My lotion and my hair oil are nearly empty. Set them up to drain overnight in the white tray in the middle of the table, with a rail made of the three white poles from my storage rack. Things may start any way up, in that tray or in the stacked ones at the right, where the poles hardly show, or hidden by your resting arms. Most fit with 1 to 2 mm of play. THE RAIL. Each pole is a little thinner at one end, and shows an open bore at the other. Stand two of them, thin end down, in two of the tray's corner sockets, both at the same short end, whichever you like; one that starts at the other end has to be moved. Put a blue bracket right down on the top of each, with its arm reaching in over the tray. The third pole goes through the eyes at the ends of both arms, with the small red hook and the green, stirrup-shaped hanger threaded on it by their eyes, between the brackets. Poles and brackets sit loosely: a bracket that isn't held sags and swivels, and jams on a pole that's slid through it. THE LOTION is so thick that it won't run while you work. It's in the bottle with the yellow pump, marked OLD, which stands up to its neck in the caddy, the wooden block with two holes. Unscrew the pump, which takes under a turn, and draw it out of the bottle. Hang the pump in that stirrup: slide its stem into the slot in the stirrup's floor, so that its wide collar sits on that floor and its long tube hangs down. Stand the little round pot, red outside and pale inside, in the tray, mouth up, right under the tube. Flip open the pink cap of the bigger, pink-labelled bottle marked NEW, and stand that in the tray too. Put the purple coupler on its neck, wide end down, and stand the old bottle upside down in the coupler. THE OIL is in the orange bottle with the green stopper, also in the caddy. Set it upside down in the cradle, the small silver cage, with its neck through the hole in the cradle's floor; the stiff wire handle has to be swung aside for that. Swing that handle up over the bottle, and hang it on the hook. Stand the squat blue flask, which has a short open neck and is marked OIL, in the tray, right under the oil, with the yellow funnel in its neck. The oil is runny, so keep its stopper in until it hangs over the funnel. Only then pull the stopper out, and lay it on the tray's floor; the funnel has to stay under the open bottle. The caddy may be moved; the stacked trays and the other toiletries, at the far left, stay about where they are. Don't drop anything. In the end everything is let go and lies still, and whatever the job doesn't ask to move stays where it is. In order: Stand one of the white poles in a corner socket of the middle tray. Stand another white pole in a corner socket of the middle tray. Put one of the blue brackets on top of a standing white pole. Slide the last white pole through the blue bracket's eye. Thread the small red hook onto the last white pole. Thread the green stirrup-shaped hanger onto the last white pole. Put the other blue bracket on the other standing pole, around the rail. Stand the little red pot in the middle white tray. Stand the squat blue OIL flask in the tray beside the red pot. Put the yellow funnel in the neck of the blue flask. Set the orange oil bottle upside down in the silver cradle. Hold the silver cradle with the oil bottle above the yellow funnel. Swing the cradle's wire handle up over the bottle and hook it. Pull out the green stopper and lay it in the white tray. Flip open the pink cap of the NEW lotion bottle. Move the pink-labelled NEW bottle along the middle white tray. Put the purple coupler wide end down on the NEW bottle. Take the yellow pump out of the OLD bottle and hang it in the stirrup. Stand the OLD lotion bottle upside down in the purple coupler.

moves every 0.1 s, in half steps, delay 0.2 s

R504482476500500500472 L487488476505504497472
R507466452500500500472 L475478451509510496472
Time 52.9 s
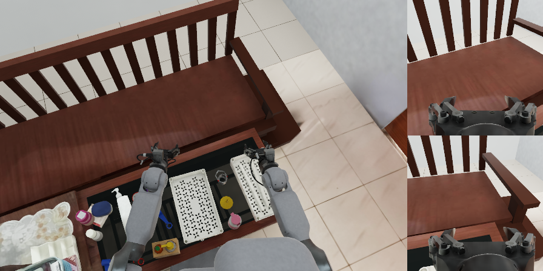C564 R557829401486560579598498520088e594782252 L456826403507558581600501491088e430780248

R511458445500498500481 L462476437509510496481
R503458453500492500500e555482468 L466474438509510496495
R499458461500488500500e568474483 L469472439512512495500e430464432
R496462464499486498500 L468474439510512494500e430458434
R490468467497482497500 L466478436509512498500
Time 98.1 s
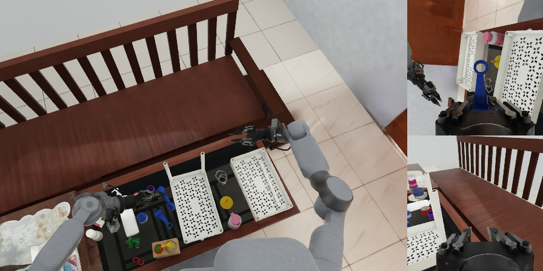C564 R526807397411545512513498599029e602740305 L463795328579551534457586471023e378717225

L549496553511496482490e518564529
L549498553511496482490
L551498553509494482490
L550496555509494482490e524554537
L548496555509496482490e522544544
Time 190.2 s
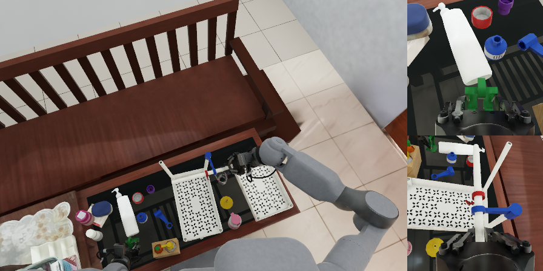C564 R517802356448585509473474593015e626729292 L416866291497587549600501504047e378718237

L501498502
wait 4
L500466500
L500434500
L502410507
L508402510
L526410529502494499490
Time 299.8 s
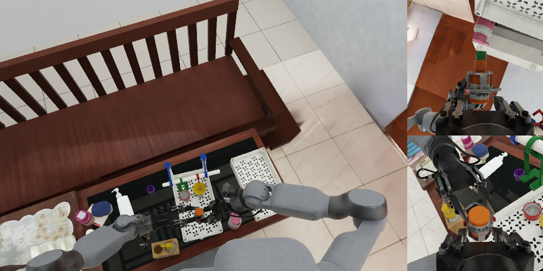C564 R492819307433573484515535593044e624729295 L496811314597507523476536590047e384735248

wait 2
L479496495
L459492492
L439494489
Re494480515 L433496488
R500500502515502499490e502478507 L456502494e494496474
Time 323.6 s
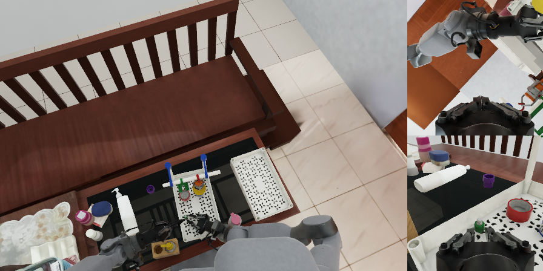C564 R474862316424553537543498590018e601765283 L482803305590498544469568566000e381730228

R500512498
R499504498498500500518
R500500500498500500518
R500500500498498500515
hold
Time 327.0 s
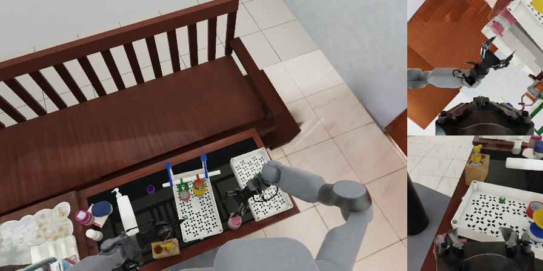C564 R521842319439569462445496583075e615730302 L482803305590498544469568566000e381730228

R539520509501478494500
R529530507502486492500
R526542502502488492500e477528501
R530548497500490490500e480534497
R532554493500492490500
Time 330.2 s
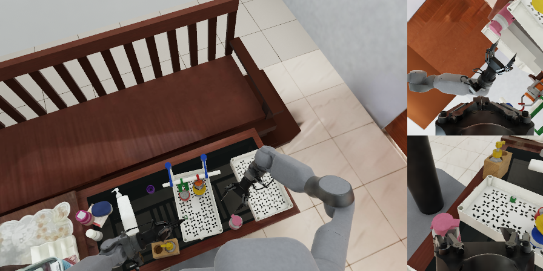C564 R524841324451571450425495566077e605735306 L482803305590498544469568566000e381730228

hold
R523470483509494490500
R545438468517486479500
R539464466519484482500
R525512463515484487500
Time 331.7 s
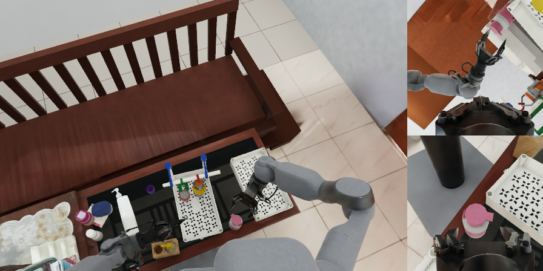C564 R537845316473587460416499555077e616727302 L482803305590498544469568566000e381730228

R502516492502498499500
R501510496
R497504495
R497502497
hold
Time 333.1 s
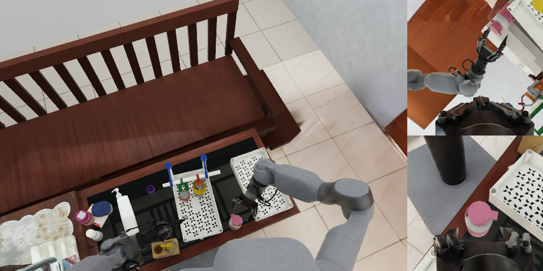C564 R537849315474588461416499554077e615729302 L482803305590498544469568566000e381730228

R496526491
R496524493
R496520491
R496516493
R497514495
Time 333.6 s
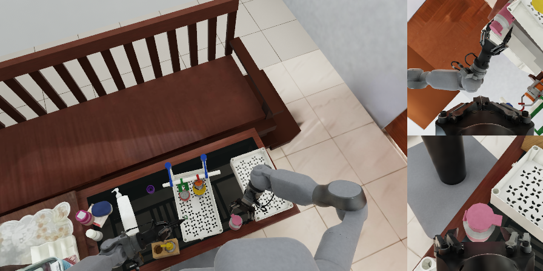C564 R535856311474588461416499554077e613733302 L482803305590498544469568566000e381730228

R499514496
R499512496
R499512496
R499510498
R500506500498500500460
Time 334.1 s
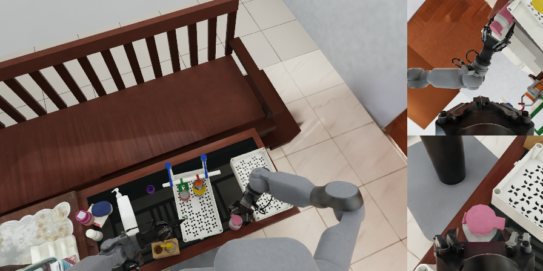C564 R534859309474588461416499554077e611735302 L482803305590498544469568566000e381730228

R501502502498500500460
R502500500500500500460
R502500500500500500460
R502500500500500500460
R502500500500500500460
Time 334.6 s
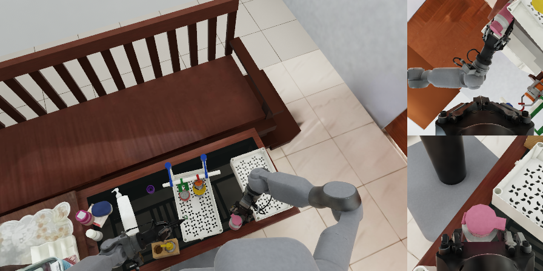C564 R534860309474588460415499553058e611735302 L482803305590498544469568566000e381730228

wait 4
R498470501 L515490524498514500500
R493440502 L528478546496526501500
R488448507 L516476551502516500500
R471450509 L514482545500514500500
R465444508501500502490 L522488538496522501500
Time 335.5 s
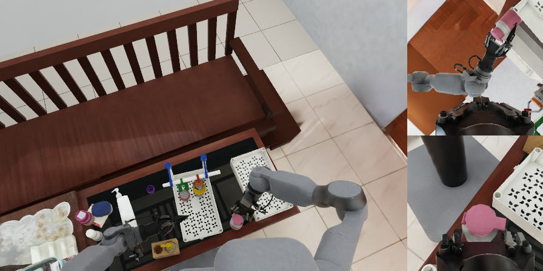C564 R534853310474588460416499554058e613731303 L486800311594499534477570568000e382733232

R457436516 L521478548500522502500
R459438515 L508486533500510502500
R457438514 L499496514
R453438515503500503490 L498504501
R452438513e494486509 L498504501
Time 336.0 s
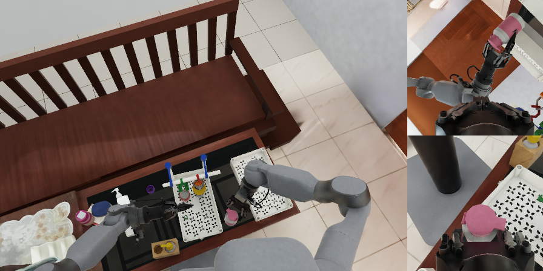C564 R527841312474588461416499554058e613727305 L491797317598500521486572568000e384738239

R453436507 L498502501
R451438507 L498502501
R450442504
R449444500
R451448498
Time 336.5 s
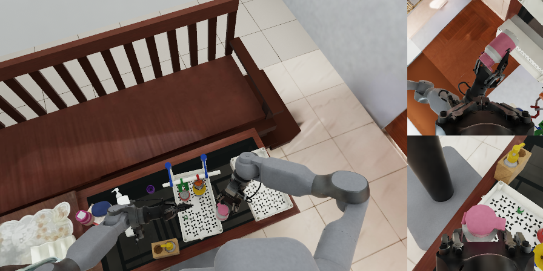C564 R516826314473588462416498555058e610723308 L491797317598500521485572568000e384738239

R469468501
R472476495
R471476491498498500490
R467474492
R476480496
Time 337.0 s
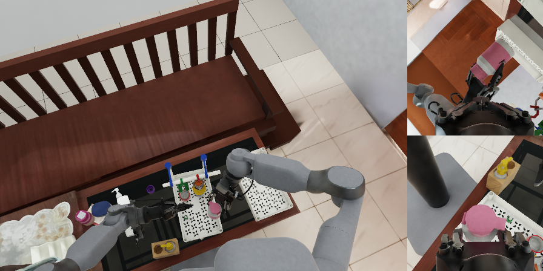C564 R507817313473588462416498554058e606720311 L490797317598500521485572568000e384738239

R482484498
R483484496
R483484496498500500490e485484511
R484486496e483482512
R485488501
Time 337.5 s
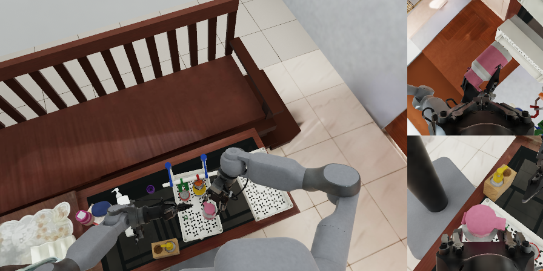C564 R502813311473588460416499554058e603719313 L490797317598500521485572568000e384738239

R488490499
R490492500
R492494500
R494496501
R496496501
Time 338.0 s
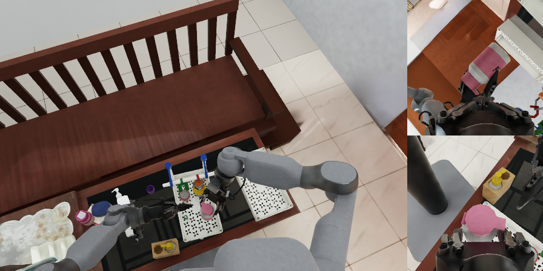C564 R501812311474588460416499554058e601717314 L490797317598500521485572568000e384738239

R496496501
R496496501
R496496501
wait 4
L524502504502500499500
L548502505504502499500
L550496504
L538490503
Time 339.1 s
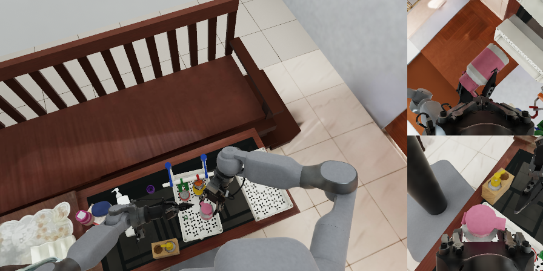C564 R500812312474588460416499554058e601717314 L493798318598501521485571568000e385739239

L521484499
L514478493
L513466489
L516456483
L525454473
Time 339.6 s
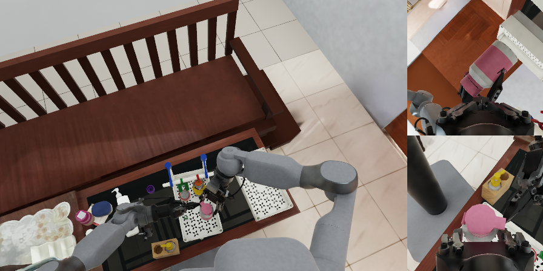C564 R500812312474588460416499554058e601717314 L499795318598500521485571569000e385740240

L531460466
L537468458
L540474454
L540490452
L540502452
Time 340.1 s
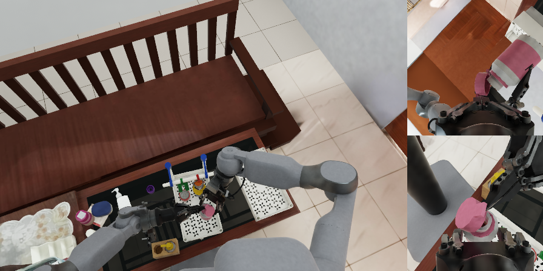C564 R500812312474588460416499554058e601717314 L505787312598500521485570569000e383735237

L535516457
L530522462
L500512475
L475500486
L467494492
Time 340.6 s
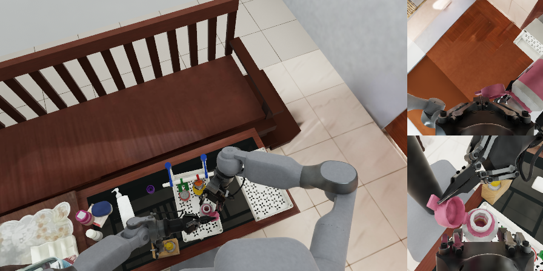C564 R500812312474588460416499554058e601717314 L512789302598500520486571569000e383735235

L483496496
L486496497
L484494496
L483496496
L484498496
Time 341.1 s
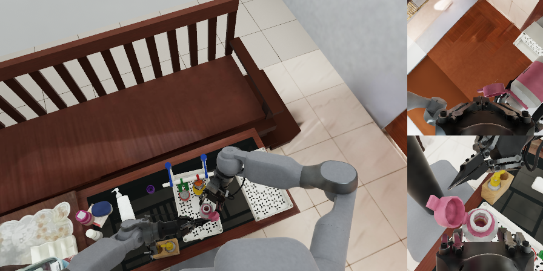C564 R500812312473588460416499554058e601717314 L507788301598500520486571569000e381731234

L486498497
L486496499
L486496499
L492498498
hold
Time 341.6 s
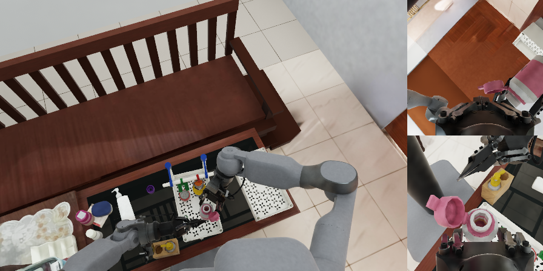C564 R500812312474588460416499554058e601717314 L503787300598500520486571569000e380728233

hold
hold
R497526495500508500490 L475484494
R492552490500518500490 L447472489
R496568485499522498490 L435470488
R496568485499522498490 L440468485
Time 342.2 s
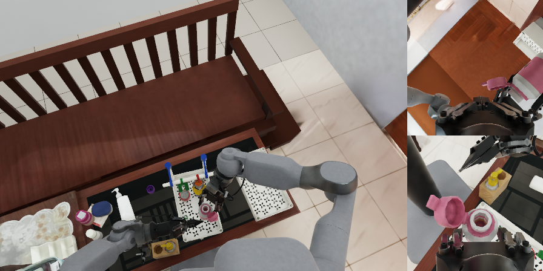C564 R499814312471588462418498557058e601719314 L499785299598499520486571569000e379725232

R493566488500520500490 L440468485
R495566486500520500490 L440468485
R495570486499524498490 L465482492
R495570488499524498490 L490498498
R495562488498520500490
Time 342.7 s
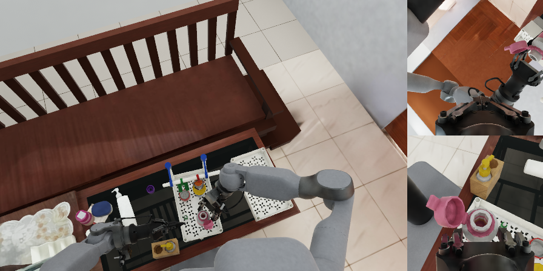C564 R496831308465588468431499572058e602728310 L484777296598499520486571569000e376710229

R498536491500512500490
R499530494500510498490
R499532498500510500490
R498534493500510500490e502530482
R499528496500510500490e504526484
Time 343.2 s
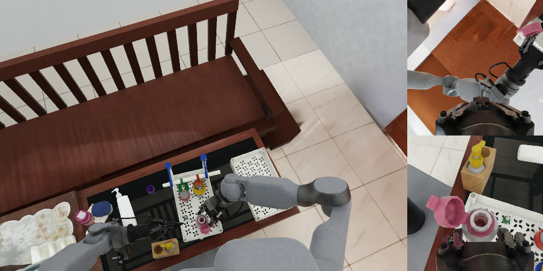C564 R494843306461588473442500582058e603736307 L483777296598500520486571569000e376708229

R499520498500508500490
R501518502500506498490
R500516500500506500490
R498516500500506500490
R499518498500506500490
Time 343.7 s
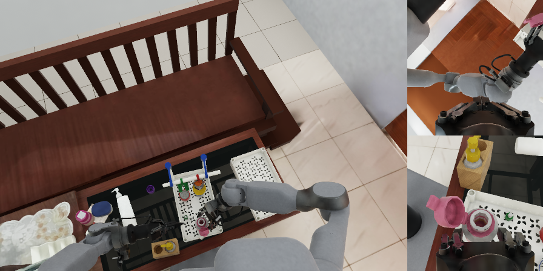C564 R494848305460588475447500585058e603740304 L483777296598500520486571569000e376708229

R500514500
R500508498
hold
hold
hold
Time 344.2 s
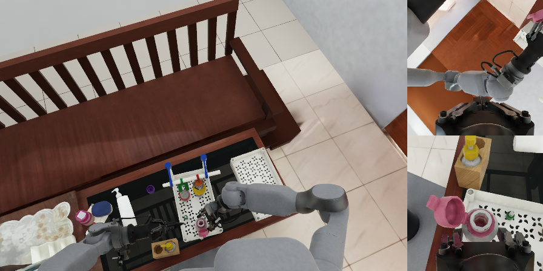C564 R493850304459588476449500586058e603742303 L483777296598500520486571569000e376708229

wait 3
R500508500
R500516500
R500518498
R500516498
R500514500
R500514500
R500516498
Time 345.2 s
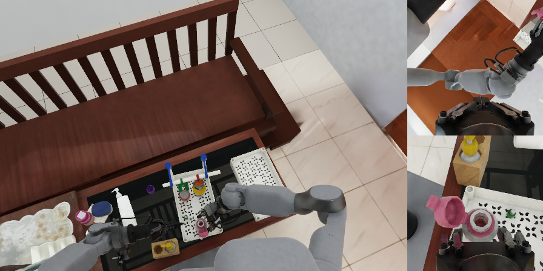C564 R493854304459588476450499586058e602744303 L483777296598500520486571569000e376708229

R500510498500500500518
R502504499500500500518
R500500500500500500515
R502500500500500500505
hold
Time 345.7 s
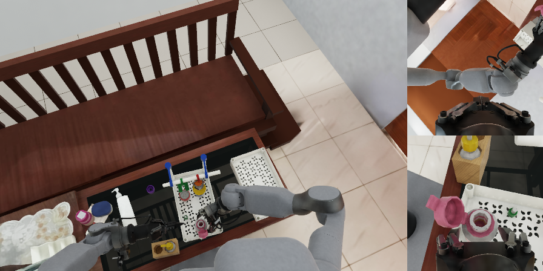C564 R493856304459588477450499586072e601745302 L483777296598500520486571569000e376708229

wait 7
R505490503 L484522515502494507540
R509480506 L469546527505488514540
R510474509 L461558532504486517540
R505482505 L475538519502492511529
R511478507 L475536519502492511516
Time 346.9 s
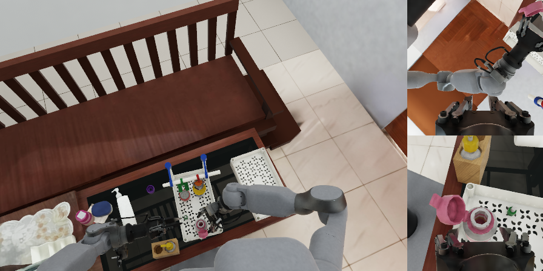C564 R495854305459588477450499586074e603743302 L479783300597505525478568570034e376709229

R517468508 L469550527504488515507
R517462514 L461558532504486517500
R508474508 L475538519502490511500
R501490502 L474538521503490511500
L469548527504488515500
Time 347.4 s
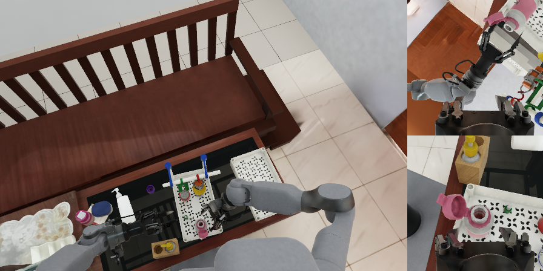C564 R498847307458588477450499586074e607739303 L471795307592516536462561569055e376710229

L462556530504488517500
L475536519503492511500
L474538521503490511500
L467550527503488513500
L462556530504486515500
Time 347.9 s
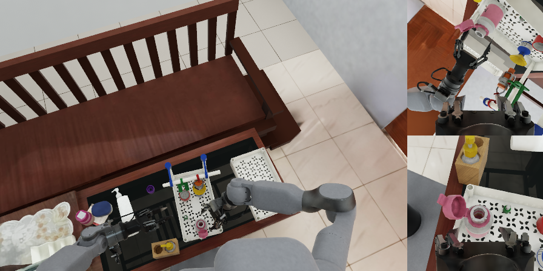C564 R498847307458588477450499586074e607739303 L464805313586525544450554568055e377712229

L475538519503492511500
L475536517502492511500
L467548527504488515500
L462556530504486517500
L475538519502492511500
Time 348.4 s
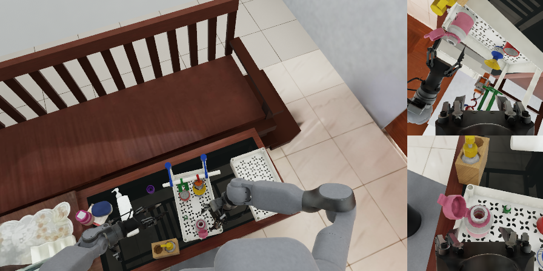C564 R498847307459588477450499586074e607739303 L455818321577534554436543564055e377717229

L475536519503492511500
L466548529504488515500
L464556530504486515500
L475536519504490509500
L474536521503490511500
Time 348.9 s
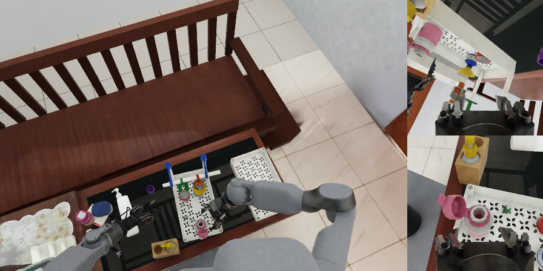C564 R498847307459588477450499586074e607739303 L448828327567540562426533559055e378722230

L465548526504488515500
L464554530504488515500
L474536521502492511500e510530492
L474534523503490511500e513532491
L462546530504486515500
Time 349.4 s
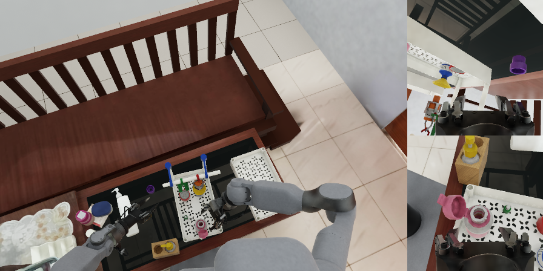C564 R498847307458588477450499586074e607739303 L440840334556545570418521553055e381730230

L464554528504488515500
L473536520503492511500
L477528519502492509500
L477528519504492509500
L481526518502494509500
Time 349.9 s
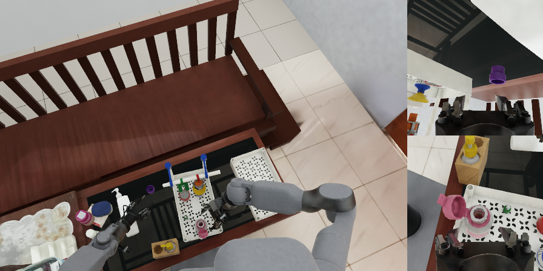C564 R498847307458588477450499586074e607739303 L433849339544548576412510546055e384737230

L483522512501494506500
L485516513503494505500e510520492
L489514510503496505500e511520490
L488514507
L486512507499496504500
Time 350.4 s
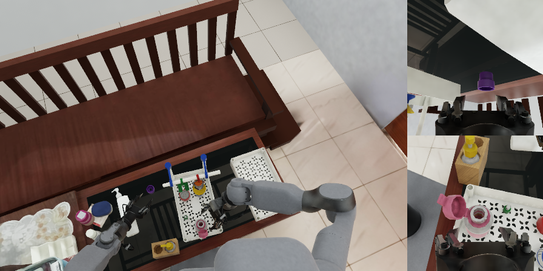C564 R498847307458588477450499586074e607739303 L429855343538548579409504541055e386743230

L488512507501496504500
L492510508501498504500
L492506506
L495502505
Le503506495
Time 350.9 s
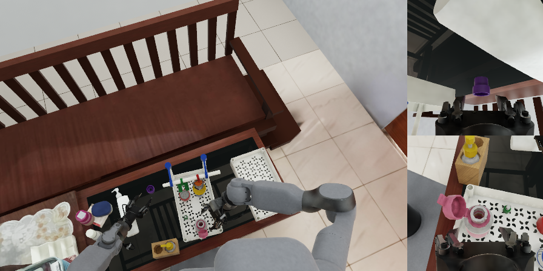C564 R498847307458588477450499586074e607739303 L427858344534549580408501539055e388745230

hold
hold
hold
hold
hold
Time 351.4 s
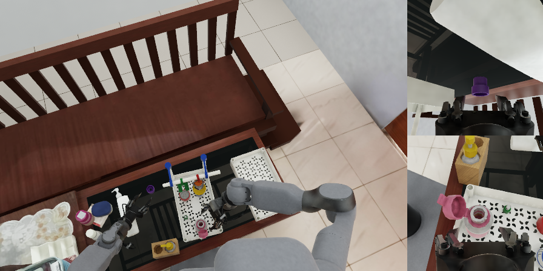C564 R498847307458588477450499586074e607739303 L427858344534549580408501539055e388746230

hold
hold
hold
hold
hold
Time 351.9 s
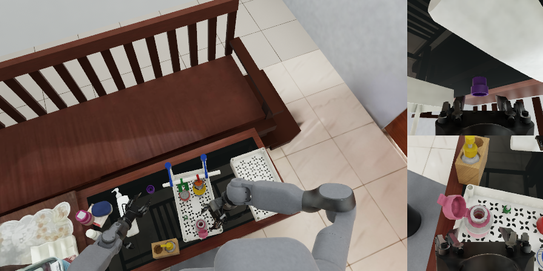C564 R498847307458588477450499586074e607739303 L426858345534549580408500539055e389746230

L506512516
L513520530
L515514532
L512512528
L509512523
L511510521
L508508516
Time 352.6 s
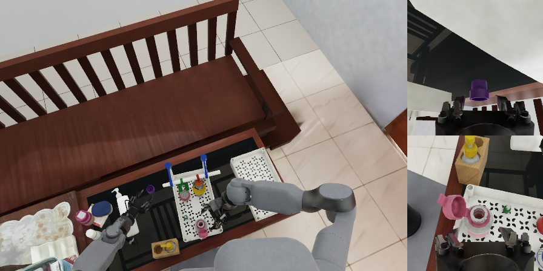C564 R498847307458588477450499586074e607739303 L429862351534549580408500539055e392752233

L505506514
L505506512
L507506514
L509508514
L507504512e512514501
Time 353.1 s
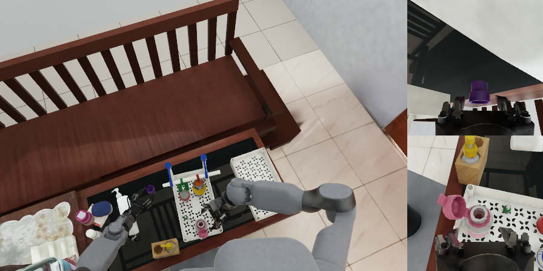C564 R498847307458588477450499586074e607739303 L430864354534550580408500539055e394754235

L503502505500500500460
L500500502500498498460
L500502500500500500460
L502500500500500500462
L502500499500500500462
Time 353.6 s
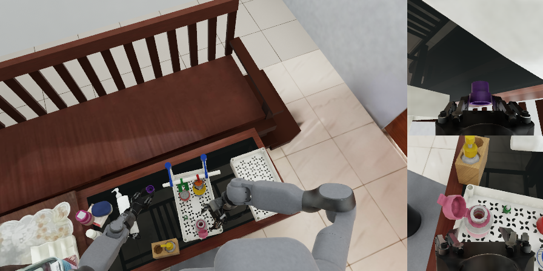C564 R498847307458588477450499586074e608738302 L431864356534549580408501539039e395755235

L502500499500500500462
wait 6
R499486504513494507500 L503472497499500498490
R498474508525486514500 L505442495495500495490
R503482503517490508500 L504448501
R500482502516490510500 L518454494493502488490
R498474510527486515500 L533456475481502477490
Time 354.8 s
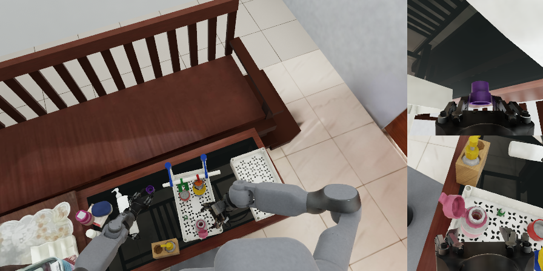C564 R498843308455587483445487583074e612736301 L431857355535550579408503539039e391750233

R502470507529486517500 L530442476477502474490
R499468504529484517500 L534442477478502472490
R501470506529484517474 L539442476478502472490
R499468506529484517474 L537446474478502472490
R501470506529484515482 L535444475478502472490
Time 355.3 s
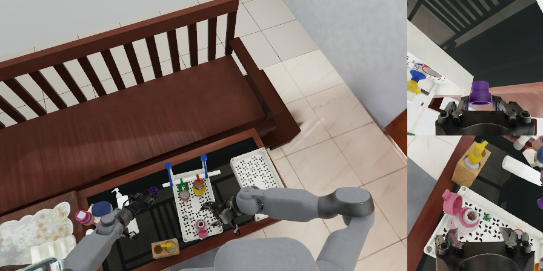C564 R497837311444583498439461569070e618733298 L440848347547556568412530536039e386741231

R499468504529484517495 L533446473476502474490
R499468506529484517500 L535444475477502474490
R502472507529484517500 L536442478478502472490
R501470506529484517500 L534444477478502472490
R502472507529484515500 L532444479478502472490
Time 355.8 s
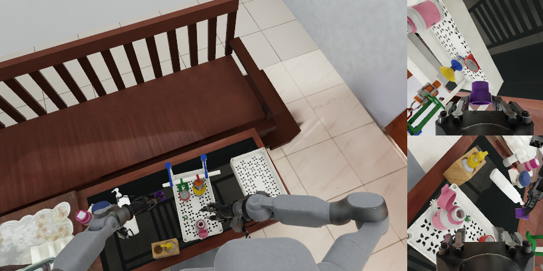C564 R495827314429570511440432542049e626730292 L451834337565556552426562525039e382732230

R501472504529484515500e521502474 L532444479478502472490
R501472504529484517500e521504474 L531444481477500474490
R501472504527486517500 L532446479477500474490
R504474509527486517500 L534446477478502472490
R504476507529484517500 L536448480479502474490
